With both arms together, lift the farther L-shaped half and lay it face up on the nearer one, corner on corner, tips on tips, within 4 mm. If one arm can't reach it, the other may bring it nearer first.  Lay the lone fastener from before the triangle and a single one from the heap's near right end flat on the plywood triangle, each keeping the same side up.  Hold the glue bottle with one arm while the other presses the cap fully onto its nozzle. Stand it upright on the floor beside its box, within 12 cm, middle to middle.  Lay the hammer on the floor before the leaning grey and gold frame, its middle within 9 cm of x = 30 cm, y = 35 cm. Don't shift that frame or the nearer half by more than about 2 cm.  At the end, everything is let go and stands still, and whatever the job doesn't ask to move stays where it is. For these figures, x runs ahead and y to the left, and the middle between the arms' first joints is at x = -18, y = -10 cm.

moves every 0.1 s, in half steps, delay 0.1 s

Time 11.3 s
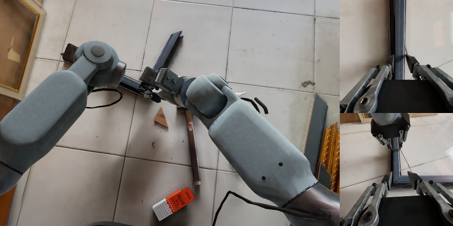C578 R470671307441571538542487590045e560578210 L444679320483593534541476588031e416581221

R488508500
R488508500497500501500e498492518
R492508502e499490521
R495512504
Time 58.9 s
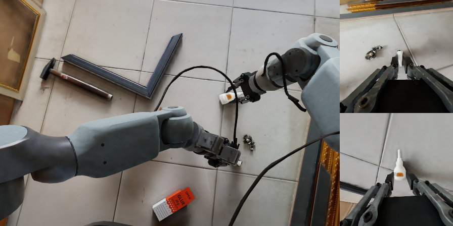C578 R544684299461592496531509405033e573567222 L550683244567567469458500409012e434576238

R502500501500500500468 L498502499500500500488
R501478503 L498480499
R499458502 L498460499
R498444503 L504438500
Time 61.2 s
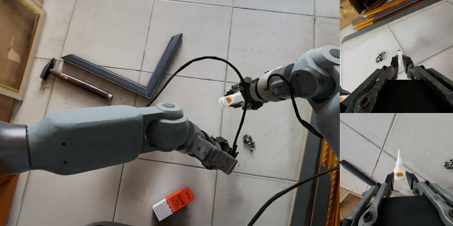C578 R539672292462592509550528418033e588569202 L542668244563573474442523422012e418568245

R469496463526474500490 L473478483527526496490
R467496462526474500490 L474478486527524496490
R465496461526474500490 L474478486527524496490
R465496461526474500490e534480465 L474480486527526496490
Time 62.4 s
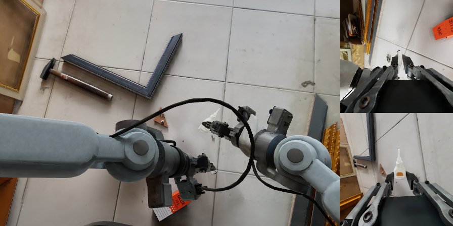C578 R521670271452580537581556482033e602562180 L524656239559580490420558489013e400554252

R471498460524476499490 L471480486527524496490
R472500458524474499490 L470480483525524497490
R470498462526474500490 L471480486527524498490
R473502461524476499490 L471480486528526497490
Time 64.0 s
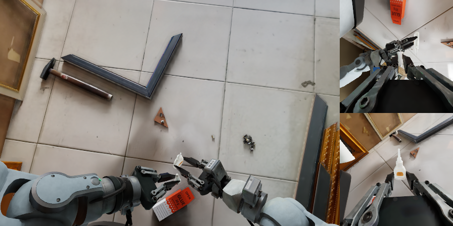C578 R498670242424549542560529575033e601563175 L499642233569572511453532582013e380534251

R475506465524476499490 L465506487527522496490
R475508465524474499490 L465518487527522498490
R476510468525476497490e479518496 L472534492526524500490
R477514469525476497490e477520495 L481540493526524500490
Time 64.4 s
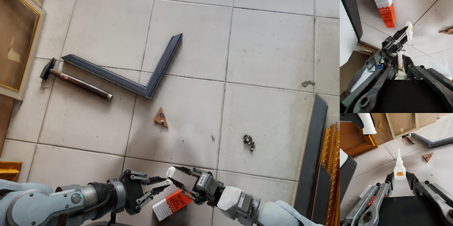C578 R493671235417543537546515587033e599565176 L494643231573567513467517593013e378533250

R489510481513488499490 L489528495514514500490e505516496
R495518490510490499490 L492528495512512500490e503516495
R493522488514486500490 L496526500518514497490
R493526488513486499490 L496528500517514499490
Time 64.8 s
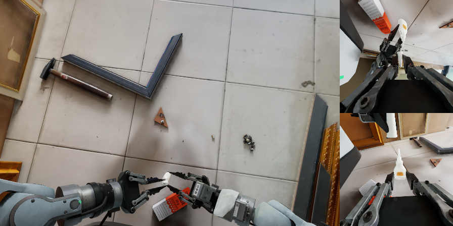C578 R490674231413538531535502594033e595569176 L493648231576564514480502598013e379535250

R500516496507492497490 L493522496509508501490
R503510499e489508491 L495518497
R500508500e489510488 L497518493
R499512497 L497520493
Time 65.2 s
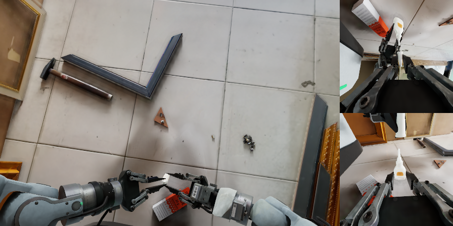C578 R490676230413539530532499595033e592571177 L492651231576563514483499599013e381538250

R499512497 L498518496
R501510498 L498518499
R499508497 L500516500
R498504499 L498510499
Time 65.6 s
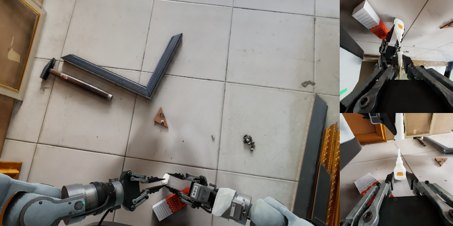C578 R490679230413539530532499595033e590572176 L492655231576563514484498599013e382539250

L498506499
L499504497
L499504497
hold
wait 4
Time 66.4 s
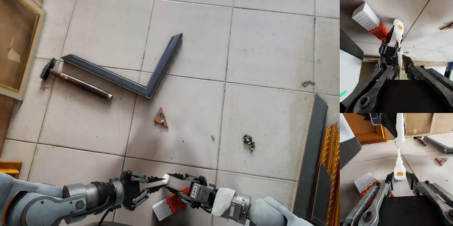C578 R489679230413539529532499595033e590572177 L492655230576563514484498599013e383540250

L498504499
L498508499
L498512499
L500514500
L500516500
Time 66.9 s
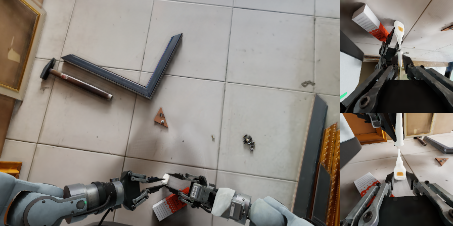C578 R490679230413539529532499595033e590572177 L492657230576563514484499599013e383541250

L499510502
L497510501
L499514502
L500516500
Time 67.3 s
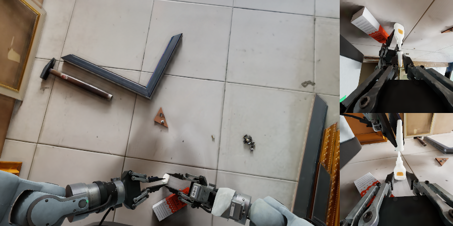C578 R489679230413539529532499595033e590572177 L492660230576563514484499599013e385543250

L500510500
L498510499
L499512502
L499516502
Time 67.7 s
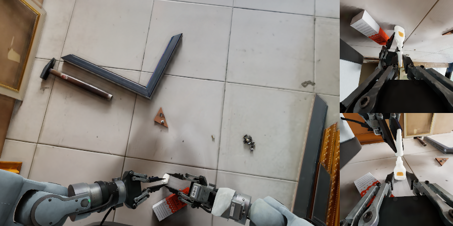C578 R489679230413539529532499595033e590572177 L492662230576563513484499599013e386544250

L499510502
L498508499
L500508500
L500508500
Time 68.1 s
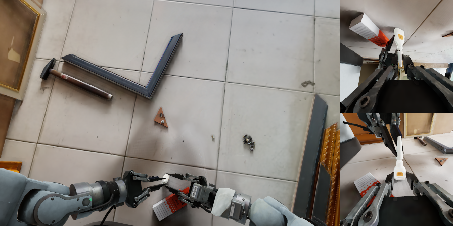C578 R490679230413539529532499595033e590572177 L492664230576563514484498599013e387545249

L499508502
L500508500
L498508499
L500506500
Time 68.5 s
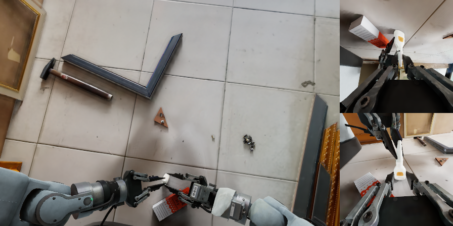C578 R490679230413539529532499595033e590572177 L492665230576564514484498599013e387546249

L500506500
L500506500
L500508500
L500500500
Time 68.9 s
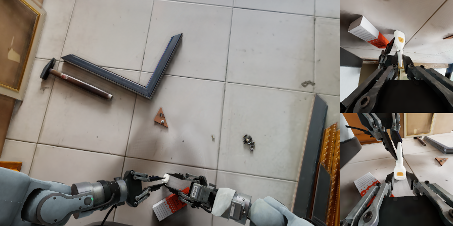C578 R490679230413539529532499595033e590572177 L492666230577563514483499599013e387547249

hold
hold
hold
hold
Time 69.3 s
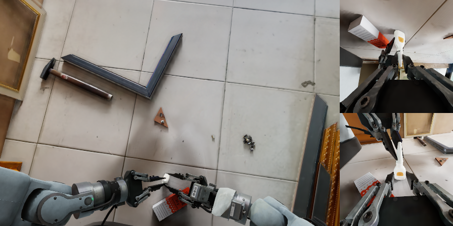C578 R490679230413539530532499595033e590572177 L492666230576563514484499599013e388547249

L500502500500500500515
L500502500500500500515
L500502500500500500513
hold
hold
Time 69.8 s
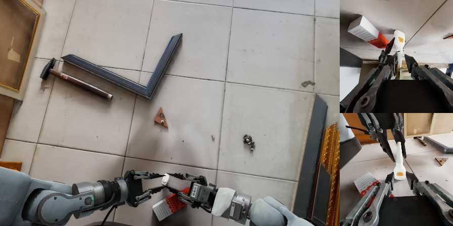C578 R490679230413539529532499595033e590572177 L492666230576563514484499599027e387546249

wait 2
R501500498500500500515 L485484497
R501500498500500500515 L472470496
R515494495500500500513 L464458493
R527488491 L469452492
